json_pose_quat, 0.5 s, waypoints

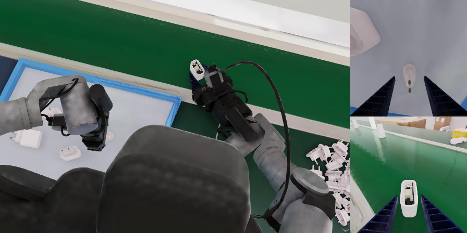R 508 24 17, 66 67 -33, 71 -70 0, 46. L 247 231 28, 0 0 -100, 99 17 0, 57. Camera 34 -34 1167, 27 7 -96, 26 -97 0
{"right": {"position": [0.508, 0.024, 0.017], "rotation": [0.224, -0.753, -0.313, -0.534], "gripper": 0.046}, "left": {"position": [0.247, 0.231, 0.028], "rotation": [0.001, 0.644, 0.765, -0.001], "gripper": 0.057}}

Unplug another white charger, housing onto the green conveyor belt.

{"right": {"position": [0.482, 0.006, 0.047], "rotation": [0.224, -0.754, -0.312, -0.533]}, "left": {"position": [0.247, 0.231, 0.063], "gripper": 0.058}}
